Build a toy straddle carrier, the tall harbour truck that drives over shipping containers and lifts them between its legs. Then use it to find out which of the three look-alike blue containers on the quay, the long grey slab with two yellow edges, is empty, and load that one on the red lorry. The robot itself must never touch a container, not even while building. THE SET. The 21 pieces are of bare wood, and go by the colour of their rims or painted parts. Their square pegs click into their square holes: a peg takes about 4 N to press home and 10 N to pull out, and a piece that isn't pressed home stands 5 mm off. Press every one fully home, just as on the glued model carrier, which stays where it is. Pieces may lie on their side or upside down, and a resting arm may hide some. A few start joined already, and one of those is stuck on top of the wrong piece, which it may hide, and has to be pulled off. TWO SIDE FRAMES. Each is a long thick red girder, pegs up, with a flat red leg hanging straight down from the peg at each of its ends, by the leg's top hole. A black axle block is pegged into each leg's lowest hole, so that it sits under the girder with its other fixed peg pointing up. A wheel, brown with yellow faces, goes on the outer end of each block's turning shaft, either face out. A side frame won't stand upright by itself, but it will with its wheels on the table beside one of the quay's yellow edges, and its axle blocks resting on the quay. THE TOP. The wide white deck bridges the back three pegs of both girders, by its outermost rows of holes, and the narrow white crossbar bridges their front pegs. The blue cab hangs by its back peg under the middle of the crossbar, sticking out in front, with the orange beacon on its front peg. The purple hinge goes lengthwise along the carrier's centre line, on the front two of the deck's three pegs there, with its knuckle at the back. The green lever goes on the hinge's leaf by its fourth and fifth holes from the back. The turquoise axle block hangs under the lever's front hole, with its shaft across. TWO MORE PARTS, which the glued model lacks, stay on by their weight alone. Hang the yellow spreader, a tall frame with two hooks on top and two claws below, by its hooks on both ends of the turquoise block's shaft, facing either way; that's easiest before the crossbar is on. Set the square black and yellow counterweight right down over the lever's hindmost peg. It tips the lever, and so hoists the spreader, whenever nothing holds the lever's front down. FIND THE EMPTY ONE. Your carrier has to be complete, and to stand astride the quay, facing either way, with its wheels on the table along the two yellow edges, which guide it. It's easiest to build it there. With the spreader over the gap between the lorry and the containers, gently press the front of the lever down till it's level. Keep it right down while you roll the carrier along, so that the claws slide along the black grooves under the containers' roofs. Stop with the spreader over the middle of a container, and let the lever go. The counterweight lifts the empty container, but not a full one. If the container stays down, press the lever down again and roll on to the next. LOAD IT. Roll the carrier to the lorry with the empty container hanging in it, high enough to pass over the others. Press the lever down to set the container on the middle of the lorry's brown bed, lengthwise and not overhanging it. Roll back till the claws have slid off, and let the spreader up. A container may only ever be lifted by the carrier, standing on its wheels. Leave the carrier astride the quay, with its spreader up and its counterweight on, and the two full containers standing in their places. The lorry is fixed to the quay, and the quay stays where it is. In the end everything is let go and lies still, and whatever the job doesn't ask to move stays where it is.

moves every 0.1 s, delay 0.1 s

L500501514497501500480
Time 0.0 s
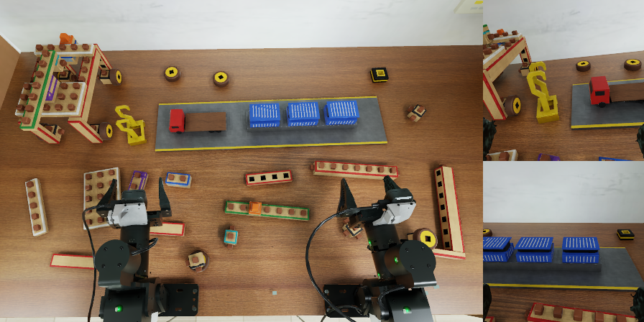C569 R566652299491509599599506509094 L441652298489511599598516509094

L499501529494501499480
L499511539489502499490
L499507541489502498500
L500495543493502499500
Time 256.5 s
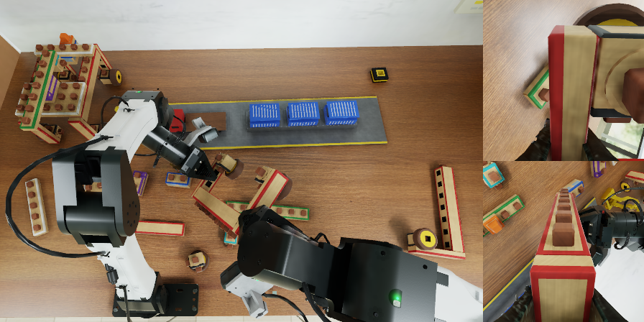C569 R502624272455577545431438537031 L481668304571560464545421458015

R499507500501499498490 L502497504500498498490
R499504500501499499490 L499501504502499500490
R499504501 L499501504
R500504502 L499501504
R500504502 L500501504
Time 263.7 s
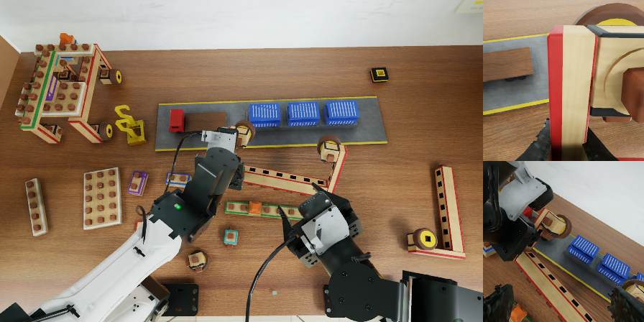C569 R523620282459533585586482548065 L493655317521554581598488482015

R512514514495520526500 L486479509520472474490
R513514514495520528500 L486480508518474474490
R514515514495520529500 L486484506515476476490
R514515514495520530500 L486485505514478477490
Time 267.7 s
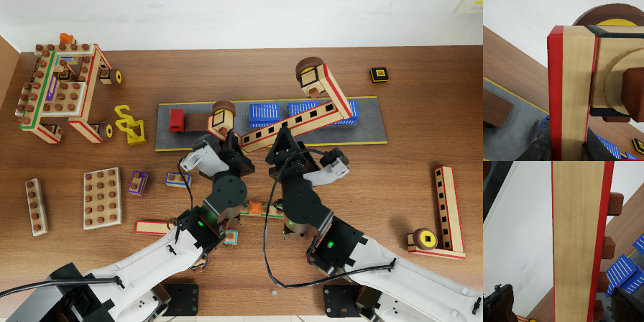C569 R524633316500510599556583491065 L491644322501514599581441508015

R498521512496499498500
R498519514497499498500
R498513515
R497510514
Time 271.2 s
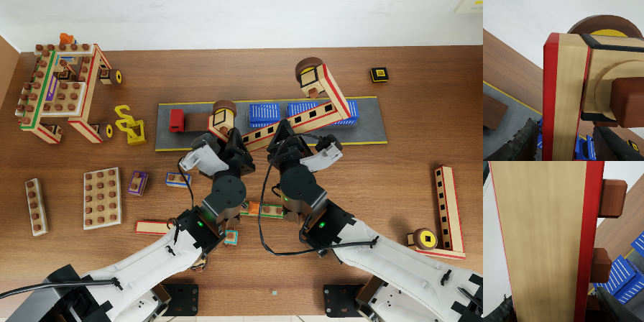C569 R524639325499514599556582489043 L492642322502513599580440506037

R501497499 L493494464
R501497499 L487498461499499500500
R501498500 L479501466497500503500
R501497500 L469504472496499505500
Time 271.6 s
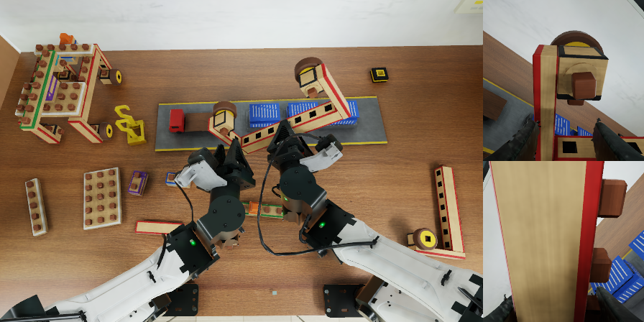C569 R524639325500514599557581488043 L491637312504511599579439504037

R501497500 L464504478496500505500
R501497500 L464503481496501506500
R494493507502500494490 L462498484496501506500
R488489514504499487490 L460494486496501506500
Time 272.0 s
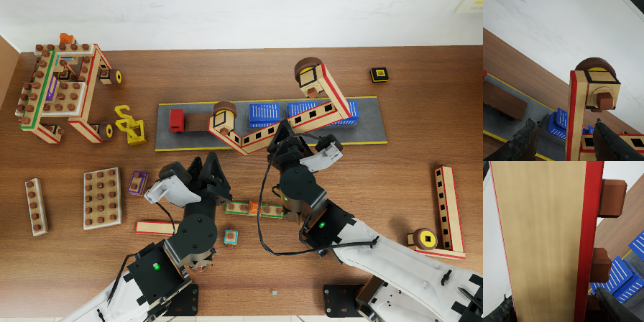C569 R524639325500514599558581488043 L479632304502514599580441506037

R479484524506499479490 L462493488496500506500
R475485529505500472490 L465490489496500506500
R473488531504500466490 L470489491497499505500
R473490531504501463490 L474491492496499505500
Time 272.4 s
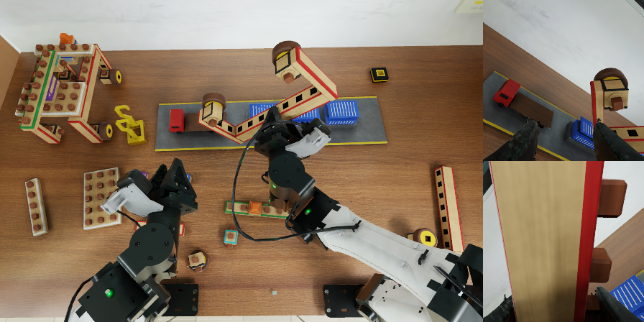C569 R518634332501508600572569494043 L463628299497517598582444512037

R474493529505501463490 L479494493496499504500
R475496527504501462490 L482495494497499503500
R477501525503501462490 L492505498495501504500
R476502525502501463490 L500515503493502505500
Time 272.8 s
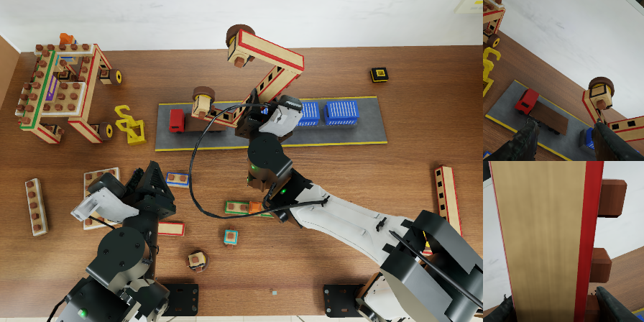C569 R509631341504501600591541496043 L454625296492519598582445518037

R477503524502502464490 L505516504494503505500
R477503524503502465490 L504515503495502505500
R478504523503502466490 L503514503495502505500
R477505523502502466490 L502514503495501505500
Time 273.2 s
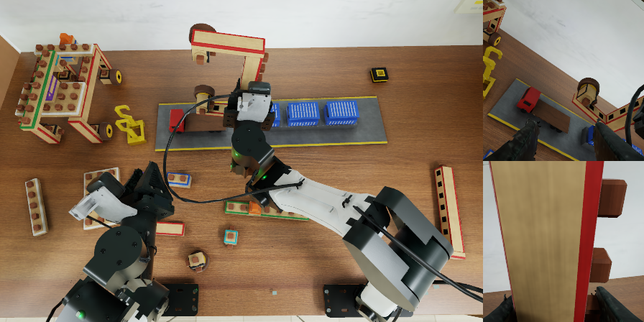C569 R502630348505496600600508495043 L454626296493521598582446517037

R477505522502503467490 L502514503495501504500
R477504522502503468490 L502514503495501504500
R478504522502503469490 L501513502496501504500
R478504521502503470490 L501511501497501503500
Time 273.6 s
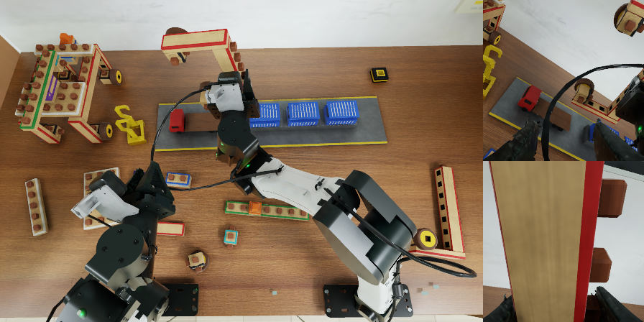C569 R496631355506491599597476492043 L455627297493522597583448517037

R478504521502503470490 L500509501498500502500
R479505521502504470490 L500506501
R479506520502504471490 L500503500
R479506520502505471490
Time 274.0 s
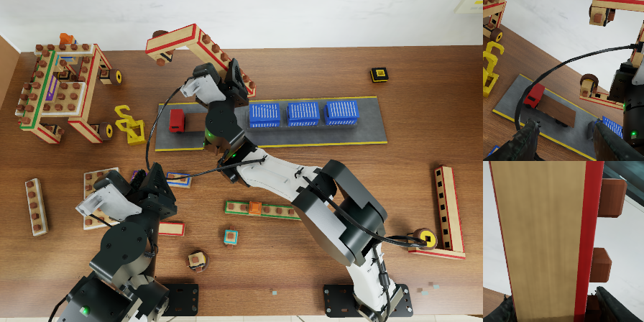C569 R489631362508486599584447486043 L455629297494524597585450518037

R479506520501505471490
R479506520501505471490
R479506520501505471490
R479508520501505471490
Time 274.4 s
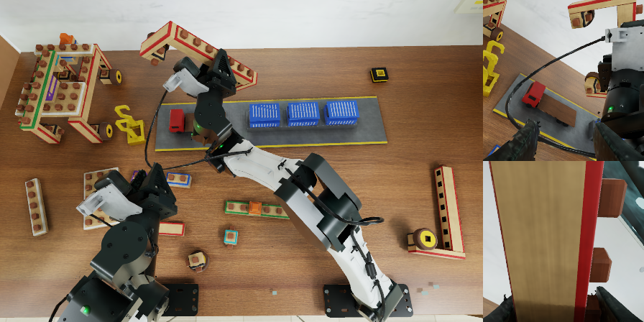C569 R483631369510481598566427479043 L455629297494524597585450518037

R480512519499505470490
R481515519498505469490
R484520518497503469490
R486523517496502469490
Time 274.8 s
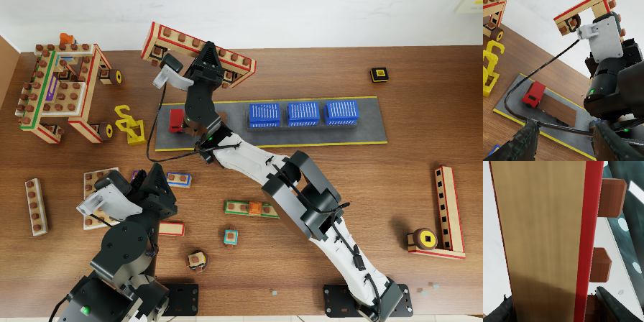C569 R478633374511479597541412477043 L455629297494524597585450518037

R493527513493499471490
R498528510491496473490
R504533506489493477490
R508538502487491480490
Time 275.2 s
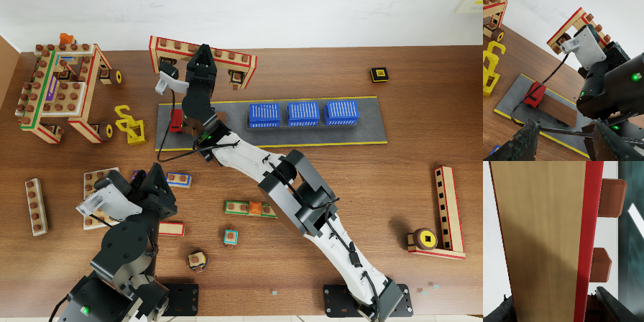C569 R477641376507486599517403485043 L455629297493524597585450518037

R509527499488491486490
R508513498491491492490
R504509498496492497490
R501515498498494500490
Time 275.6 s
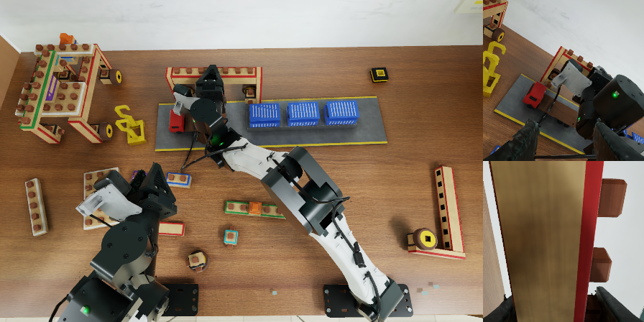C569 R480659376500503600497400503043 L455629297493524597585450519037

R499507500500495501490
R498499501501496502490
R498499502501497502490
R499500502501498502490
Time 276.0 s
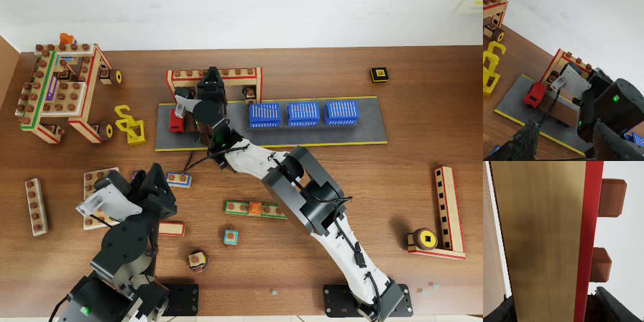C569 R480659376498502600497400502043 L455629297493524597585450519037

hold
hold
hold
hold
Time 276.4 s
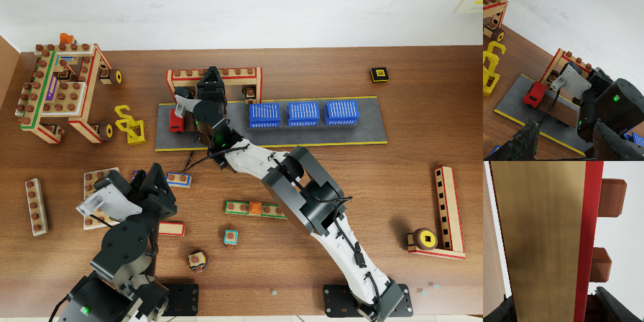C569 R480659376498502600498400502043 L455629297493524597585450519037

R500502502
R500502502
R501503501
R501503500
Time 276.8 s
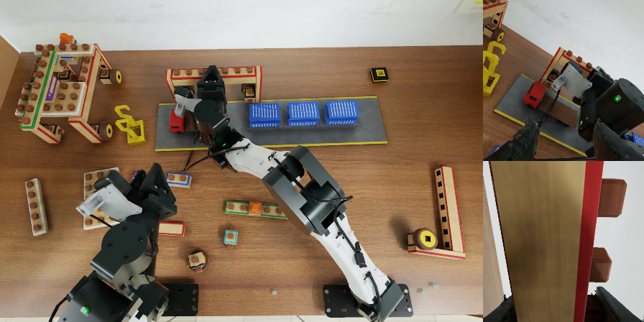C569 R480658376497501600499400501043 L455629297493524597585450519037

R500503500
R500504499
R500504499
R500504499
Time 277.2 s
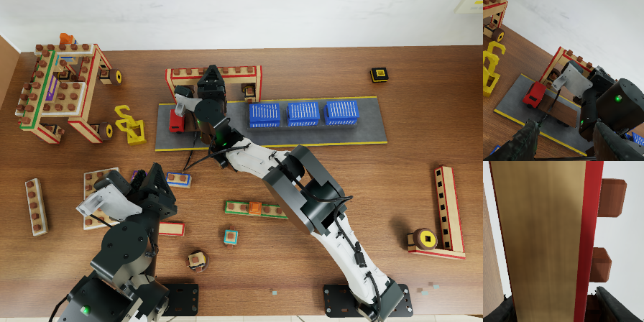C569 R480658376496501600500400501043 L455629297493524597585450519037

R500504499
R500505500
R499506501
R497510499
R495513498500499500490
R496513497
R497512497
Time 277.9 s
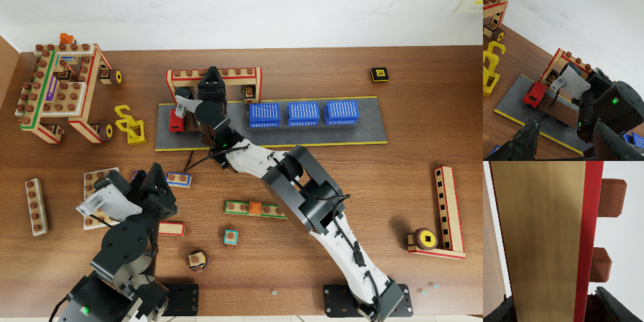C569 R479661376496500600500400500043 L455629297493524597585450519037

R497510496
R497510496
R497511496
R497511496
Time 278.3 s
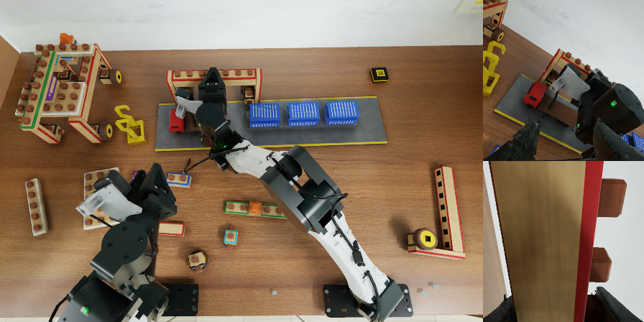C569 R480661376496500600501400500043 L455629297493524597585450519037

R497510496
R496510496
R497508497
R499505498
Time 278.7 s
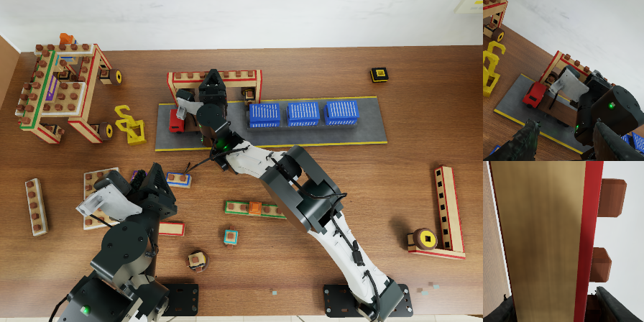C569 R480662376496500600500400500043 L455629297493524597585450519037

R499502499
R498500499
R498499499
R498499499
hold
hold
R498499500
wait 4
R499499499
R499500497
R499500497
R500501497
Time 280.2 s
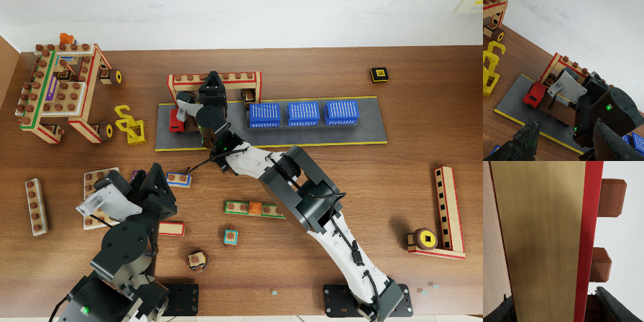C569 R479663375496501600500400501043 L455629297493524597585450519037

R502501498
R503501499
R504502499
R504502499
R503501499
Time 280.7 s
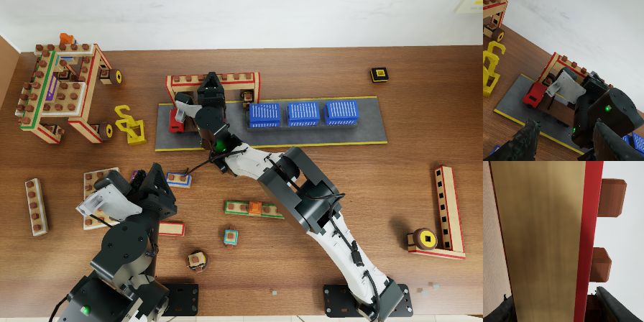C569 R479664375495501600500400501043 L455629297493524597585450519037

R503500500
R502500500
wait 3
R502500500
R502500500
hold
hold
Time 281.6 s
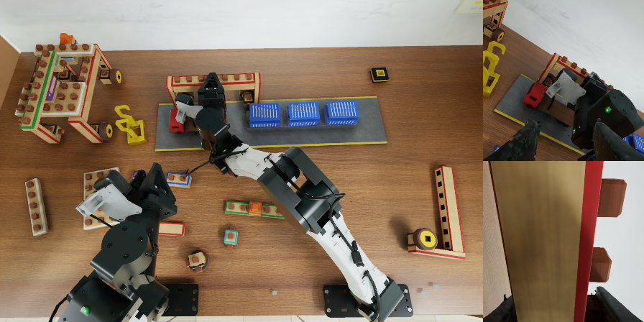C569 R479664374495500600500400500043 L455629297493524597585450519037

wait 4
R500501500
R500503501
R500503500
R500503500
R500503500
R500503500
R500503500
R500503500
R500503500
R500503500
R500503500
R500503500
R500503500
R500503500
R500502500
R499502500
R499502500
R500501500500500500508
R500499500
R500499500500500500523
R500500500500500500523
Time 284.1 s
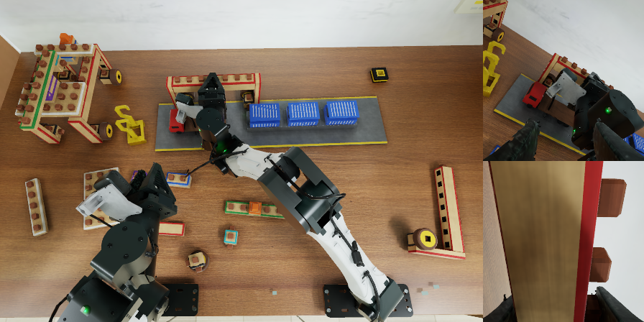C569 R479664374495501600500400501048 L455629297493524597585450519037

R500498501500500500512
R499497501
R499497501
R499497501
R499490489502500501500 L493493500495498502500
R499484477502500502500 L486485501491495505500
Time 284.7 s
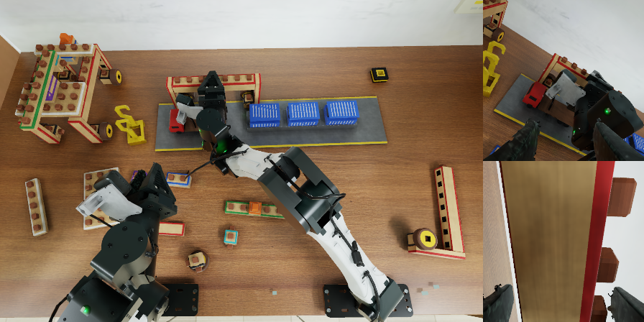C569 R479665374495501600500400501065 L455630297493526596585451519037

R501484467502500502500 L480470501491493504500
R499478462503500503500 L478460502493493503500
R499480462503501503500 L478459500493493502500
R502481464503501503500 L479460500492494502500
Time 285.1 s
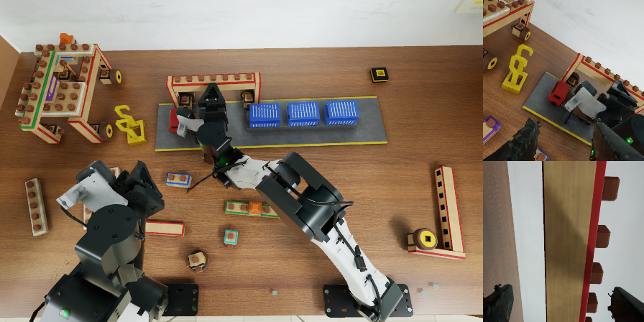C569 R479666364494502600499400502065 L448624296482538591585459533037

R502481465501500503500 L481463501492494502500
R500481466500497504500 L481464502492495501500
R497481466497494506500 L484469502493496501500
R494482467495491507500 L486471502495496500500
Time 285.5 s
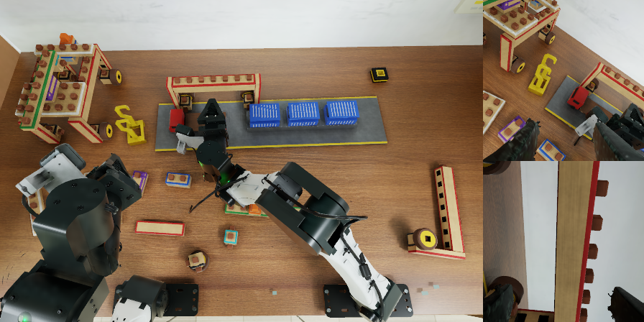C569 R479667353492504600498400504065 L440615295473548584582465546037

R491484468493489507500 L493478500499499500500
R489485469492487508500 L496482498
R487487470490487509489 L498487497
R487488471490487509489 L498488498
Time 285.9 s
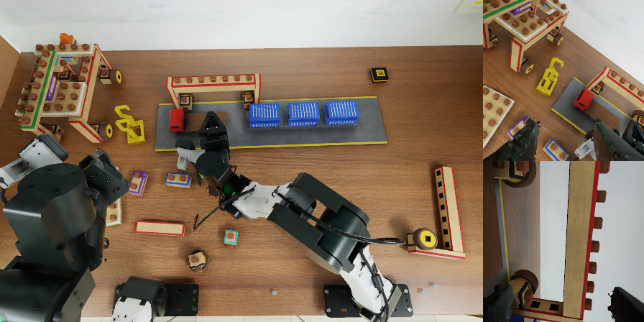C569 R479667343483515597498401515062 L438610294471551581580467549037

R486487471489488510494 L499489499503501501500
R486488471488488510500 L499490500
R486489471488489510500 L498491499
R486489472487490510500 L498491500
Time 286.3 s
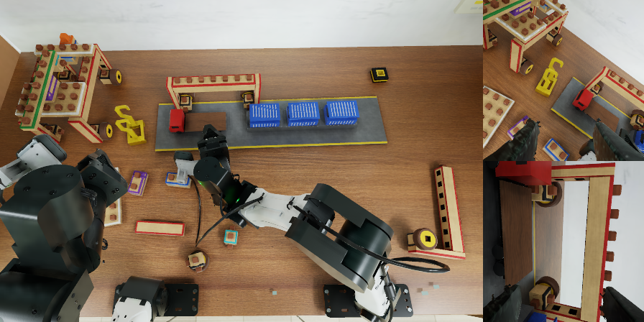C569 R476668333471530591499405531054 L438610294472551581581467549037

R486491471486490509500 L499491500
R486490471486491509500 L500492500
R484485473487492510500 L500495500
R482482474487492510500 L500498500
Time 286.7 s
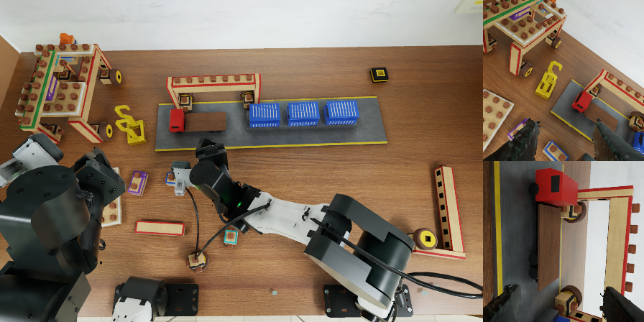C569 R474670326465543583498411545054 L437608294472550582581467548037

R482482475486493510500
R480479475486494511500
R479476476486495511500
R479476476486496511500
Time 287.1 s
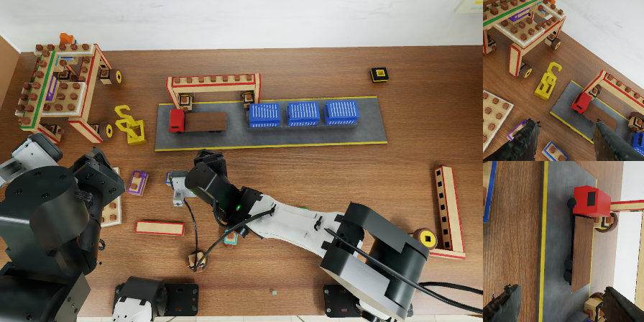C569 R473673317461557572496421561054 L437608294472549582581466548037

R479477476486497510500
R480478476486497510500
R480484476485498508500
R481489476484498507500
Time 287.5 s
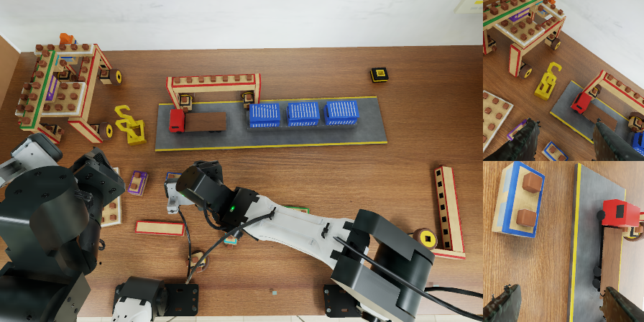C569 R471674309460569560495433574054 L437608294472549582581466548037

R480488476484499507500
R480489475483500506500
R480490475483500505500
R480493475483501504500
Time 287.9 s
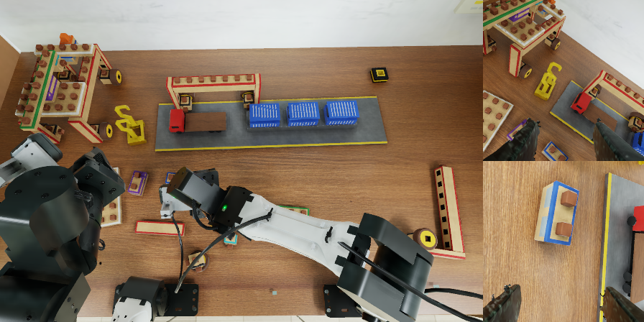C569 R469673301460579547495447585054 L437608294472549582581466548037

R482498475483501503500
R483501474483502502500
R483501475483502501500
R482500475483503500500
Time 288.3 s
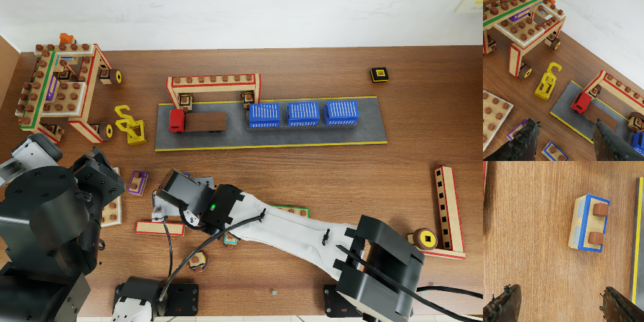C569 R467673294463587533497463593054 L437608294472549582581466548037

R483501475482503500500
R484502474482504499500
R484503474483504499500
R483504474483505499500
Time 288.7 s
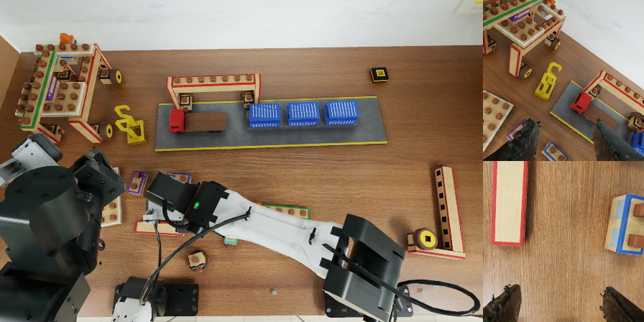C569 R465675286470594517501482598054 L437608294472549582581466548037

R483508474484505498500
R482511475484505498500
R484519480488503499500
R487525486492502500500
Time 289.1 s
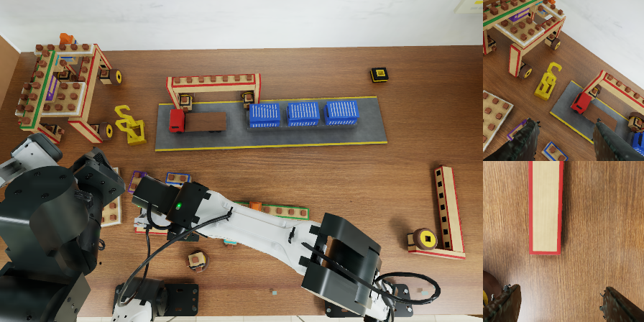C569 R462679279476597505506497600054 L437608294472549582581466548037

R491519492495501500500
R494511494
R495506495
R495503495
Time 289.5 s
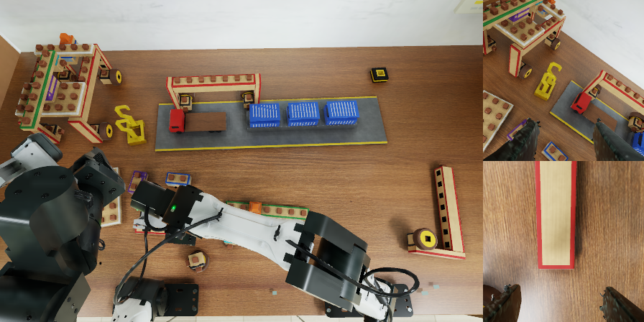C569 R461683278476597502508499600054 L437608294472549582581466548037

R495503495
R495503495
R495503496
R496501498
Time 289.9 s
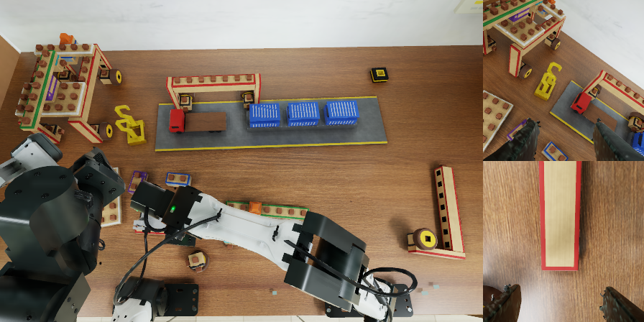C569 R461684277477597501507501600054 L437608294472549582581466548037

R496498500
R497497501
R497497501
R498498501
